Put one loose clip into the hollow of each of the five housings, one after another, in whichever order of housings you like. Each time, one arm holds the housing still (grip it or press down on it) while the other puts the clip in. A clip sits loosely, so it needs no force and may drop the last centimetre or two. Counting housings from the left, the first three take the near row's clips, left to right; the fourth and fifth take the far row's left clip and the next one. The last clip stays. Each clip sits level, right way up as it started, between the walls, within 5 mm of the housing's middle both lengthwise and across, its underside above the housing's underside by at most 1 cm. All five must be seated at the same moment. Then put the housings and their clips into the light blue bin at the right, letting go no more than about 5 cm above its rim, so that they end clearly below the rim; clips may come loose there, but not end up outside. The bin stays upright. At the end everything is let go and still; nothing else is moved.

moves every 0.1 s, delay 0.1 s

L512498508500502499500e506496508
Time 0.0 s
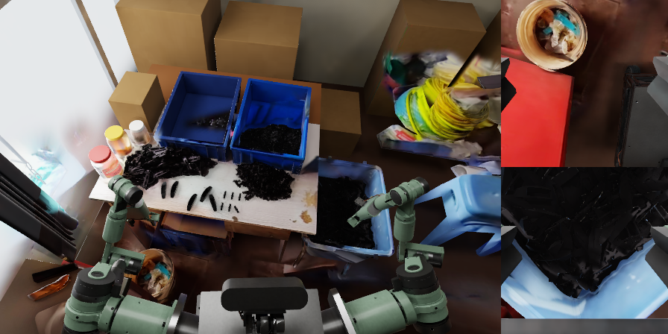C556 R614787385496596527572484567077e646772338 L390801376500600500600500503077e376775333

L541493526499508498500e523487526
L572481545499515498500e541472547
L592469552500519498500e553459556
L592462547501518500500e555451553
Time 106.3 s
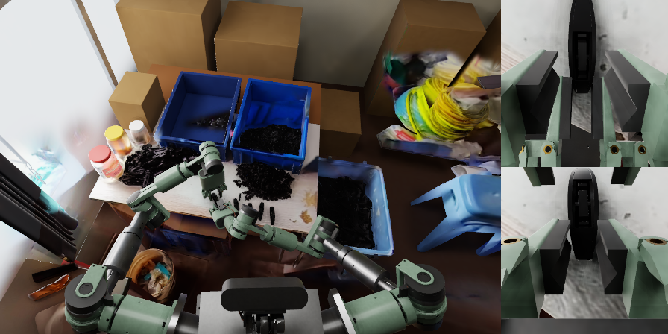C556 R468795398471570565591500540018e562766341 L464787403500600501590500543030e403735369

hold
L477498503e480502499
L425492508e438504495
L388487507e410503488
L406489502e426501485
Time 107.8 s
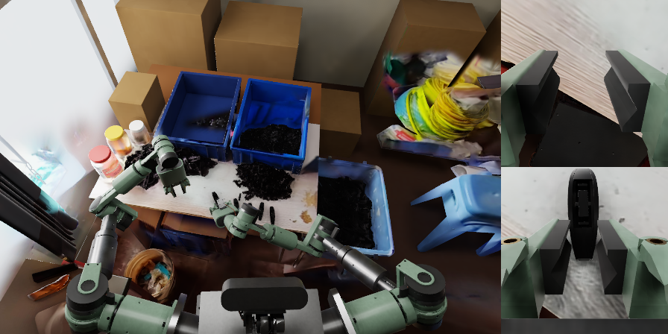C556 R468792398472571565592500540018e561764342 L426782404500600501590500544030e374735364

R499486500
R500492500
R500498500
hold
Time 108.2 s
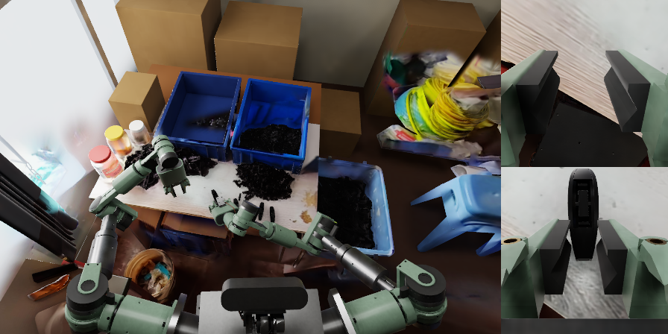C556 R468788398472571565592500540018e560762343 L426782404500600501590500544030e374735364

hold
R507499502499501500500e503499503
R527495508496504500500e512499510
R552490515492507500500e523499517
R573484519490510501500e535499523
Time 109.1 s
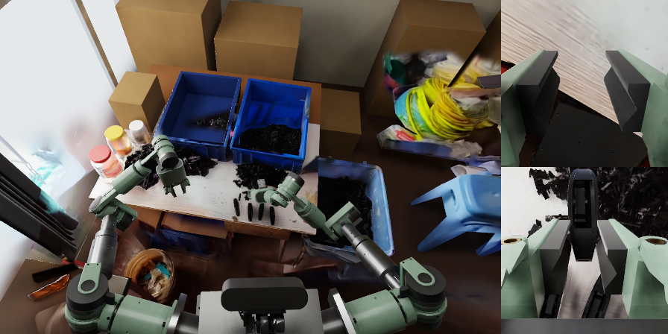C556 R515776406483582555598506521018e582760357 L426782404500600501590500544030e374735364

R600475493496508498500e553491517
R586479490498507497500e546490512
R565485490500506497500e535492508
R538492493500503498500e521495504
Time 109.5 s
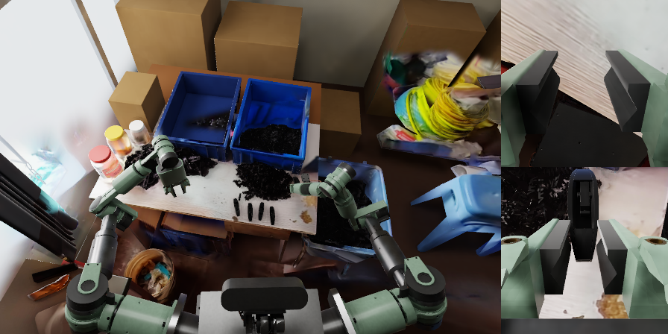C556 R555765404492585553600503509018e602757364 L426782404500600501590500544030e374735364

R514497498e508498501
R503499500
hold
hold
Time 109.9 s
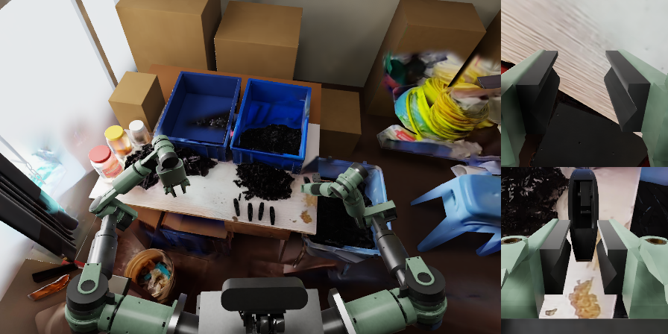C556 R562764403494585553600502507018e609756365 L426782404500600501590500544030e374735364

hold
R506506502e508504497
R523521508498503500500e530512490
R545539513496506500500e556519480
R563552512495507499500e577521467
R575558506495508499500e586516456
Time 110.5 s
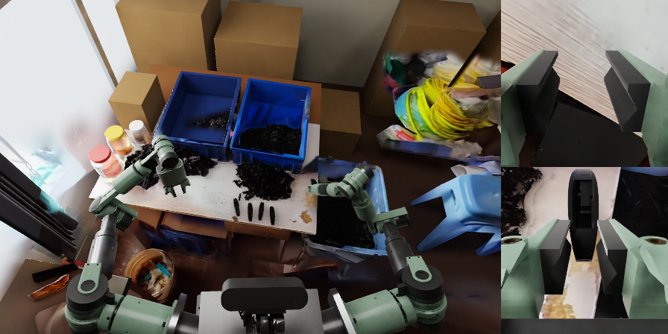C556 R575776407497587550600502502018e624761359 L426782404500600501590500544030e374735364

R580556498495508499500e587508449
R575548491495507499500e576499450
R563535489495506498500e559492459
R538520491497504499500e534492475
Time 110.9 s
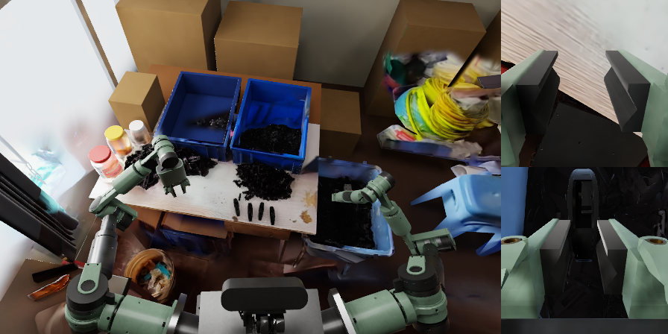C556 R606797407503590543600501492018e657764341 L426782404500600501590500544030e374735364

R515507496e513497489
R503502499
hold
hold
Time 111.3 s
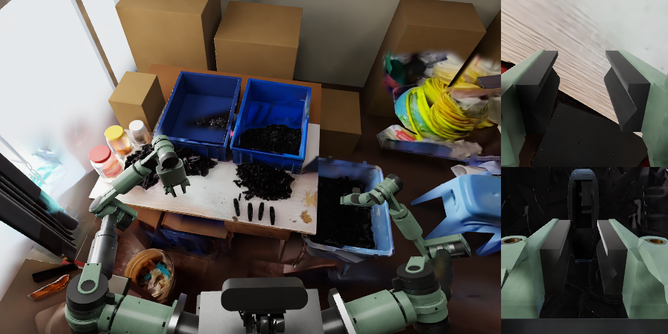C556 R613800406505591542599500489018e665762336 L426782404500600501590500544030e374735364

hold
R500500500500500500516
R500500500500500500516
R500500500500500500513
hold
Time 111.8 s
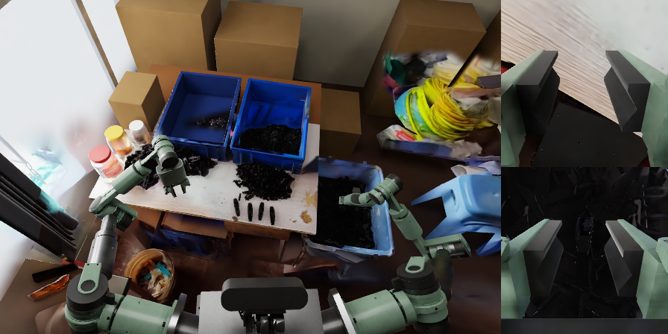C556 R613800406505591542599500489030e665762336 L426782404500600501590500544030e374735364

hold
hold
hold
hold
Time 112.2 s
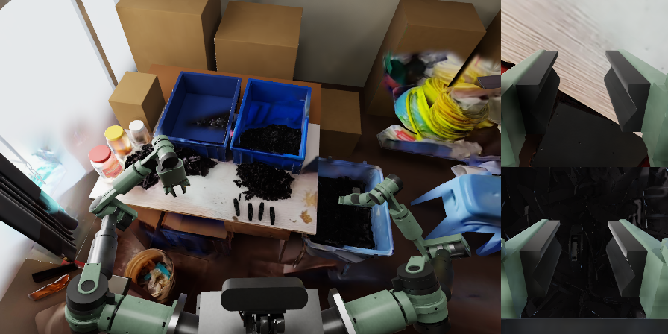C556 R613800406505591542599500489032e663762337 L426782404500600501590500544030e374735364

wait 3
R486496501501499500500e489502509
R451484502502496501500e461507530
R416467502505494501500e430506551
R403453498508493500500e412497559
R414450493509493500500e416488550
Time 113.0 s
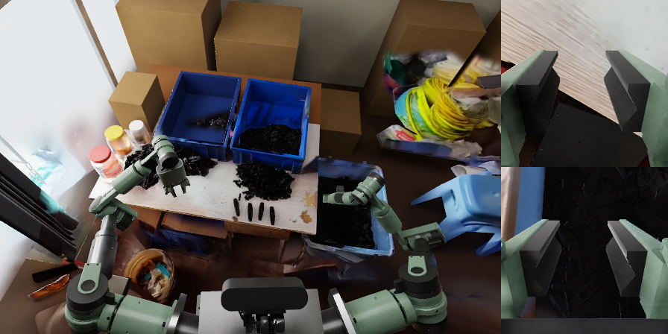C556 R589792405502589546600501494032e645764349 L426782404500600501590500544030e374735364

R443463493506495500500e442488531
R477485497502497500500e476494512
R495497500
hold
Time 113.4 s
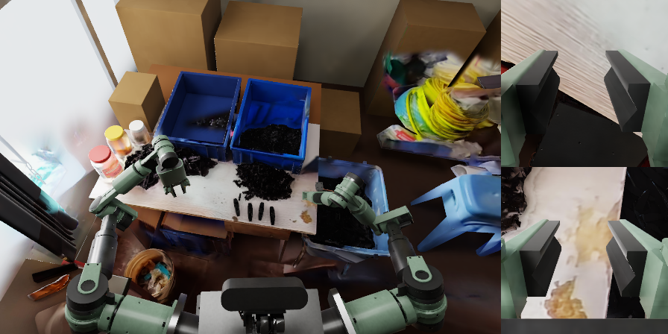C556 R568779403498585553600502501032e623760361 L426782404500600501590500544030e374735364

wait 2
R491502502e493501500
R466507505501499502500e475504501
R434513508502497503500e454507500
R409516507503495502500e435507497
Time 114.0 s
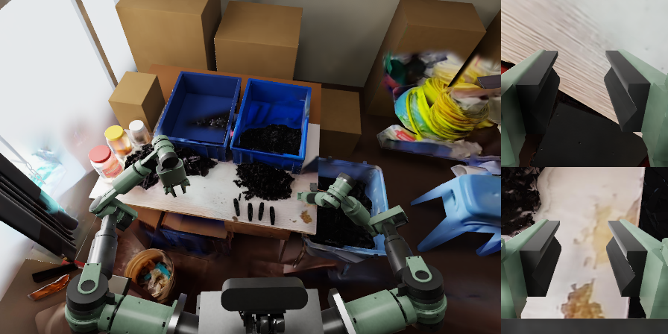C556 R559782404497585553600503501032e616762360 L426782404500600501590500544030e374735364

R394516501505494501500e424505492
R388513494508492500500e421502486
R392508488511491499500e425499480
R405502483512491498500e435497478
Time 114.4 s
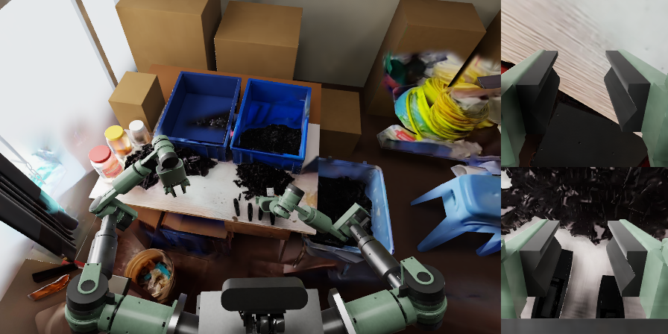C556 R515789403491579560599503511032e586764355 L426782404500600501590500544030e374735364

R426498482510492498500e450495480
R456497488507495499500e471497487
R483498495503498500500e490499495
R497500499
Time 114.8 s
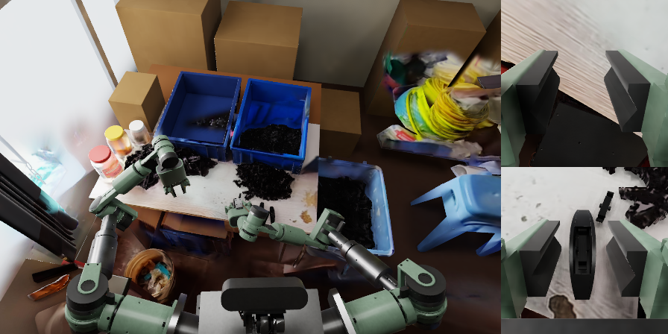C556 R488789396485571569598500521032e567763348 L426782404500600501590500544030e374735364

hold
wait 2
R501503501
R501506502
R501507503
